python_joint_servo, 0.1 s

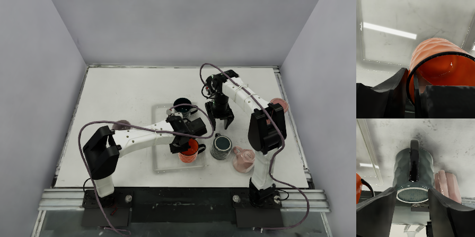R joints 23 114 98 -81 -1 14, 289 -167 119, -11 -3 -99, 16 -99 1, 42. L joints -62 103 81 -62 -22 -74, 189 16 102, 37 10 -92, 23 -97 -1, 7. Camera -175 8 962, 51 1 -86, 0 -100 -1
right.servo_j([0.409, 1.998, 1.717, -1.408, -0.016, 0.248])
right.gripper.move(0.042)
left.servo_j([-1.086, 1.800, 1.411, -1.086, -0.376, -1.298])
left.gripper.move(0.007)

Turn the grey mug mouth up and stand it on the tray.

right.servo_j([0.402, 1.997, 1.687, -1.373, -0.024, 0.247])
left.servo_j([-1.094, 1.797, 1.379, -1.046, -0.387, -1.286])
left.gripper.move(0.000)
